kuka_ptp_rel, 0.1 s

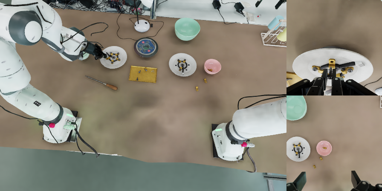R joints 5 -3 -7 -90 0 85 1, 521 -539 510, -2 0 -100, -3 -100 0, 88. L joints -24 17 9 -139 -87 145 -44, 479 325 73, 17 -60 -78, 95 30 -2, 12. Camera -230 -12 1044, 40 3 -92, 9 -100 1

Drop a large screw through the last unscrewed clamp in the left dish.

L: GRIP(0.3)
